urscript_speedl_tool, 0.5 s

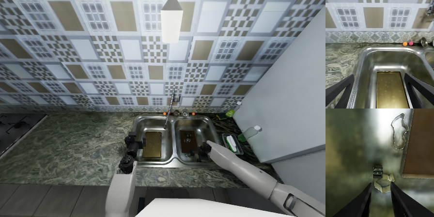R 335 889 230, 0 100 -7, 4 7 100, 33. L -174 612 300, 2 35 94, 100 0 -2, 89. Base. Camera 805, 0 74 67, 100 0 0

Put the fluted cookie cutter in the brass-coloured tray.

speedl(in_tool([-0.012, -0.006, 0.024, -0.01, -0.01, 0.02]), a=5) # right
rq_move(157) # right
speedl(in_tool([0.000, 0.000, 0.000, 0.00, 0.00, 0.00]), a=5) # left
rq_move(2) # left
set_base([0.000, 0.000, 0.000])
